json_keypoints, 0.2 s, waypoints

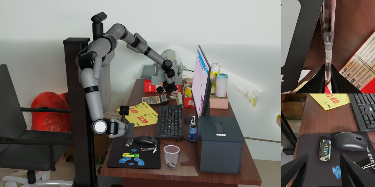R 183 -355 118, 7 88 -47, 100 -8 0, 47. L 383 454 22, -10 53 -84, -58 66 48, 8. Camera 381 -1758 823, -9 94 -34, 100 9 0
{"right": {"points": [175.5, -461.3, 173.7, 149.9, -352.9, 117.8, 216.8, -358.0, 117.6]}, "left": {"points": [394.7, 390.3, 122.7, 374.4, 462.8, 28.2, 390.6, 444.5, 14.8]}}

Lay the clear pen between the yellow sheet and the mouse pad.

{"right": {"points": [174.9, -461.6, 174.2, 149.1, -353.2, 118.0, 216.9, -358.5, 117.9]}, "left": {"points": [384.1, 336.2, 186.2, 367.3, 408.6, 91.2, 380.8, 394.4, 80.7]}}
